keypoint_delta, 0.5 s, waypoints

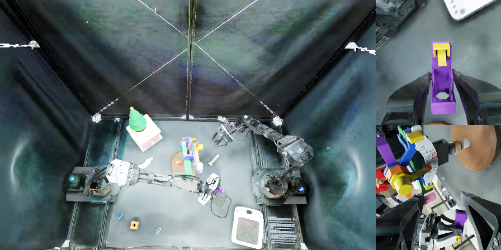R 153 1068 403, -79 42 -44, 47 88 -1, 50. L 179 1116 172, 63 78 0, -47 39 -79, 27. Camera 1256, 2 90 44, 100 -2 0

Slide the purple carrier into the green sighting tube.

R490541418540498436563494432 L500500500513489521487510479
